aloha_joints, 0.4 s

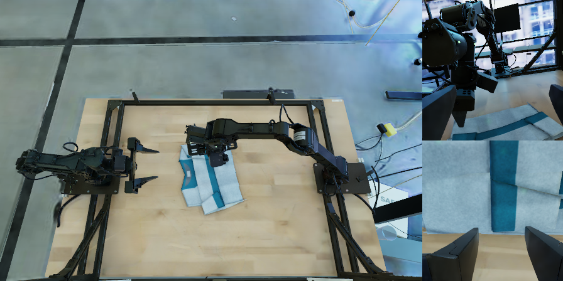R joints -7 136 120 -63 12 -110, 111 34 77, 22 14 -96, -20 98 10, 39. L joints -6 0 0 5 -7 11, -9 220 212, 0 -100 8, -98 -2 -17, 80. Camera -298 38 1049, 41 -1 -91, -1 -100 1
[-0.107, 0.001, -0.002, 0.089, -0.123, 0.196, 1.00, -0.125, 2.369, 2.086, -1.099, 0.203, -1.927, 0.49]

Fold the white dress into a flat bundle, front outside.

[-0.107, 0.001, -0.002, 0.089, -0.123, 0.196, 1.00, -0.127, 2.368, 2.055, -1.068, 0.201, -1.938, 0.48]
